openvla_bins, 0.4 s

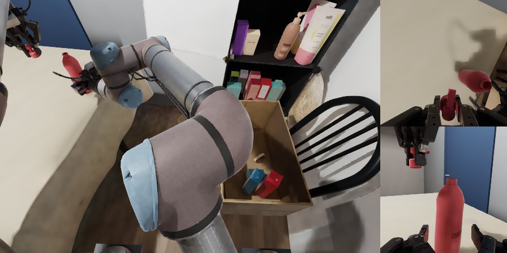R -430 -202 715, -80 -36 48, 58 -68 45, 71. L -534 -255 608, 2 57 82, 97 -22 13, 26. Camera 559, -2 -57 -82

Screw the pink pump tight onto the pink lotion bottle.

121 124 131 128 128 128 207 128 128 128 128 128 128 0
